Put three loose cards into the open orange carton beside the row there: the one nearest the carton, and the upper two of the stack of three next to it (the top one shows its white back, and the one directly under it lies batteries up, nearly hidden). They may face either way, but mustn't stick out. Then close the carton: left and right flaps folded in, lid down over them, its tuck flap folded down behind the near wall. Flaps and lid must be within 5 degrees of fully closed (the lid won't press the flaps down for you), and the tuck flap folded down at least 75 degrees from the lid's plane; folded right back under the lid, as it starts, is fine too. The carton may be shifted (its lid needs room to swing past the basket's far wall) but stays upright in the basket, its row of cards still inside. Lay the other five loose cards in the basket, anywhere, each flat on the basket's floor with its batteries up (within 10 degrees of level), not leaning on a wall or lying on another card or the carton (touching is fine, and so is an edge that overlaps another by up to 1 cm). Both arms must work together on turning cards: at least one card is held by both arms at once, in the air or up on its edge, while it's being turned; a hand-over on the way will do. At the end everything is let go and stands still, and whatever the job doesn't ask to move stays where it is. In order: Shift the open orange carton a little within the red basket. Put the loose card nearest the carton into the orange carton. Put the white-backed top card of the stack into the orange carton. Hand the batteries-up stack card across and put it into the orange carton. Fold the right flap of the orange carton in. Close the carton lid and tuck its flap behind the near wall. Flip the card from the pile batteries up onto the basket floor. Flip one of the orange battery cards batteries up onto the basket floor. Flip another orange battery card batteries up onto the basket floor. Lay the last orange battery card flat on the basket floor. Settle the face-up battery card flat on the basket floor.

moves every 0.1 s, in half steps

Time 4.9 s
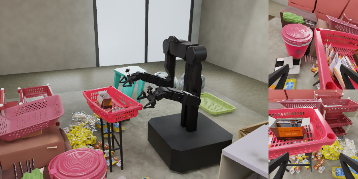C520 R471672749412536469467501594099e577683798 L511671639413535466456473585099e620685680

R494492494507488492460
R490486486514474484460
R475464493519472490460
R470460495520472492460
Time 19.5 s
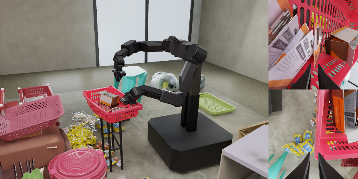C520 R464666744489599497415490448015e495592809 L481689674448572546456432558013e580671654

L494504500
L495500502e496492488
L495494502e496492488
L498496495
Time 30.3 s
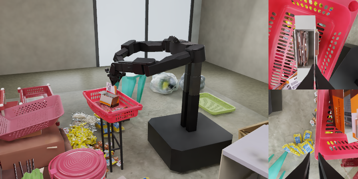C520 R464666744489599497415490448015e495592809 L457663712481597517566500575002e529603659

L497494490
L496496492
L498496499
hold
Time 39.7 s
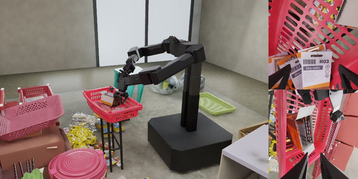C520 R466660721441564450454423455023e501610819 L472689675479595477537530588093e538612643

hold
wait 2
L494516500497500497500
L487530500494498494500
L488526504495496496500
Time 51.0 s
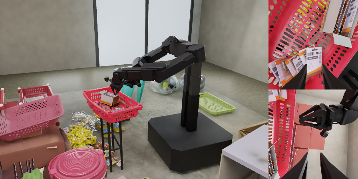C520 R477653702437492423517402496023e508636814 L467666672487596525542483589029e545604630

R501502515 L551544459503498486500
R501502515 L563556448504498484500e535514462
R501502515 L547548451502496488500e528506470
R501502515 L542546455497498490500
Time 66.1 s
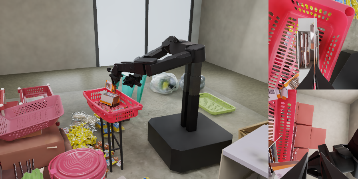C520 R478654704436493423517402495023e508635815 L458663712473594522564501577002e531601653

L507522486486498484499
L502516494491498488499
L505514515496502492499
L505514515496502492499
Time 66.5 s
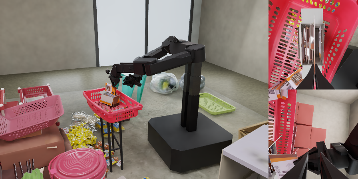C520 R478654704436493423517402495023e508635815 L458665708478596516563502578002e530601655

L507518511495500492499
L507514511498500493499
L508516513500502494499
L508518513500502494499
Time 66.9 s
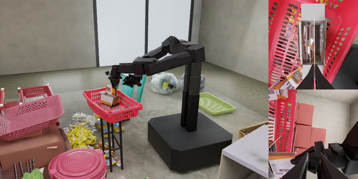C520 R478654704436493423517402495023e508635815 L458668707480597513562502578002e530601657

L508518513
L507514515
L507512515
L507508515
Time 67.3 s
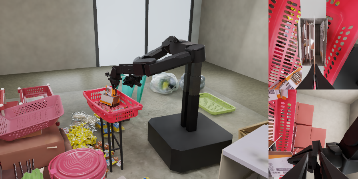C520 R478654704436493423517402495023e508635815 L459670707481597513562501578002e530602657

L507506515
L505504517
L505504517
L507504517
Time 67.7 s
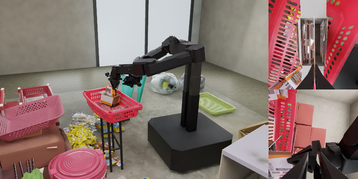C520 R478654704436493423517402495023e508635815 L459670707482597513562501578002e530602658

L507504517
L507504517
L507504517
L507504517
L507504517
L505502515
L504500508
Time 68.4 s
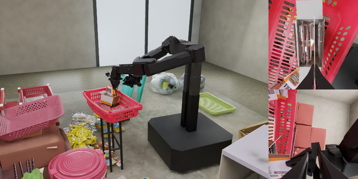C520 R478654704436493423517402495023e508635815 L459670709482598513563501578002e529602658

hold
hold
hold
L505510504
L509518505
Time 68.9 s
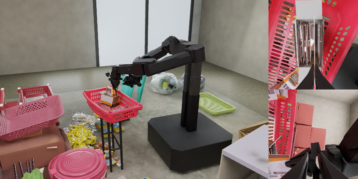C520 R478654704436493423517402495023e508635815 L459671709482597514563500578002e529603659

L509532505497500497499
L506540502495502496499
L497544503493502495499
L489548494493500495499
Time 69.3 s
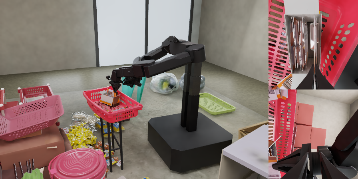C520 R478654704436493423517402495023e508635815 L461679711487598513564499577002e529606663

L485546488493498495499
L485540484491496497499
L486528484492496499499
L490516488494498500499
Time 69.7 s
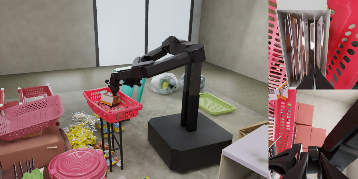C520 R478654704436493423517402495023e508635815 L459685711490599511563498578002e528609669

L491508488
L493504489
L496502492495502502514
L498502495497502503507
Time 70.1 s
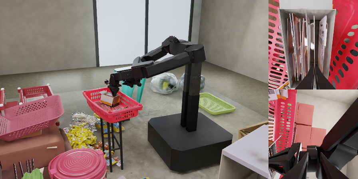C520 R478654704436493423517402495023e508635815 L458686710490599510562498578007e527609670

L498502495497502503505
L500502494
L499502491
L499502491
L499502491
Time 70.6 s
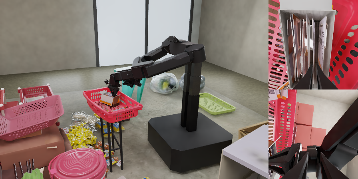C520 R478654704436493423517402495023e508635815 L458686710489599510562498578008e527609670

L500472489
L502442490
R497508490503506486540 L500418487501498496517
R496518482506512472540 L489400477507494492517
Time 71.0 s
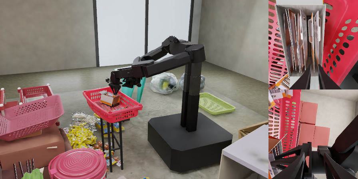C520 R476658705432501426509401490047e508635815 L462679710495600509562496578018e528607667

R507500475500504483525 L481422481508492496510
R512486460496502482505 L492436469512488496500
R506498460499508472500 L506436460517484487500
R507486462497504484500 L497442454513488494500
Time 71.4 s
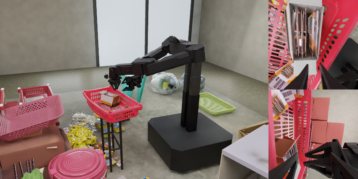C520 R476663703429516432490401486062e508637812 L463670706502599517556485581023e529603660

R505478462497502486500 L500448447516486504500
R500488466501506479500 L521456448523486506500
R498482463499506485500 L527464442521490506500
R500480460497504484500 L530470434521488506500e547486406
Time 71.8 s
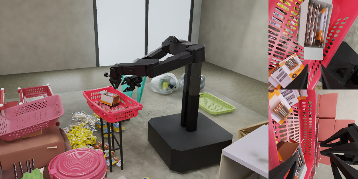C520 R476665700428529437475404484062e506637807 L465663696497595530548475584023e535601645

R498492463499506478500 L534472448525488507500e552490410
R495490466500508483500 L538478441517492506500
R494490464500508483500 L535474434521488507500
R489496466501510479500 L538474437524486509500
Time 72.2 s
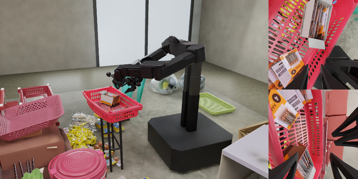C520 R478667697431543442458411484062e505638802 L471659685489590542543466584023e545601630

R486494467500510481500 L542482443526488505500
R487494466500510481500 L543484441524488504500
R486498467503510480500 L539478440525486507500
R486496467502508482500 L538476441525486507500
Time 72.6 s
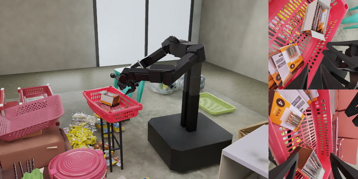C520 R477670693435556448443419484062e504639797 L478656674481581556537454580023e559605617

R486494467502510482500e496506458 L538480435523486506500
R486498467504512478500e497508456 L539480438523486506500
R491500465499510478500 L537478439523486508500e577526458
R491506467503510475500 L536478434523486508500e577526462
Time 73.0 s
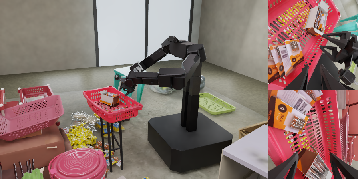C520 R477673690442568455429431486062e504640790 L485653663472570565533443575023e572609608

R488510468505514468500 L538478435525484507500
R484494469502510484500 L525484454516490504500
R485492465502510484500 L516486467508494503500
R490504469506512472500 L509484482509494503500
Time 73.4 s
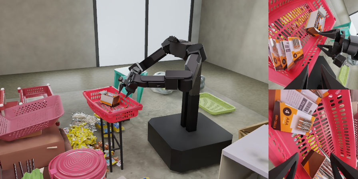C520 R476676687453580462416446489062e503640784 L489651656466563570530437571023e581611604

R485506459505514468500 L507488486508496503500
R486502457505516470500 L508494484
R484506462505518468500 L504492489
R488510464506516466500 L503492492
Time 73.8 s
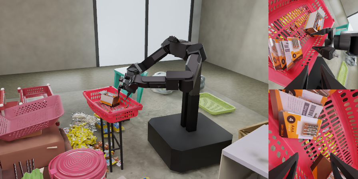C520 R476680682471591471405469496062e503639774 L490651655465561571530436570023e582611604

R484510462507516469500 L503492492
R486508461507516469500 L503492492
R488510464506514470500e491462437 L503492492
R488512468504512476500e492462446 L503492492
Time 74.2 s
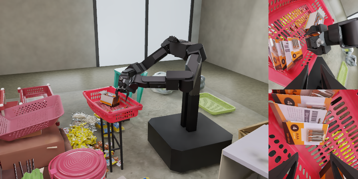C520 R475684677491597476400492505062e503636764 L490651655465561571530436570023e582611604

R483508481506508489500 L503494492e509508499
R496512482503504492500 L502496494e506510500
R503510480
R504508478
